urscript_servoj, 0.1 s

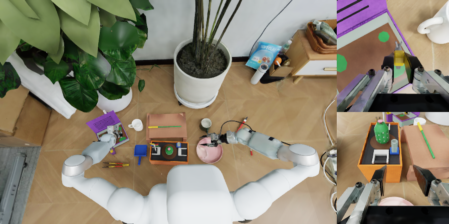R joints 12 27 -92 87 52 27 -36, 382 -157 252, 9 84 -53, 100 -10 0, 46. L joints -2 -31 84 -68 -100 9 -5, 530 447 100, 50 -3 -87, -7 -100 0, 16. Camera 44 59 1506, 41 0 -91, -5 -100 -2
servoj([0.2123, 0.4711, -1.6075, 1.5198, 0.9101, 0.4669, -0.6305]) # right
rq_move(137) # right
servoj([-0.0296, -0.5478, 1.4654, -1.1859, -1.7509, 0.1562, -0.0851]) # left
rq_move(215) # left

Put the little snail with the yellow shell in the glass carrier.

servoj([0.0316, -0.6192, 1.4705, -1.0586, -1.7516, 0.1117, -0.0151]) # left
rq_move(227) # left
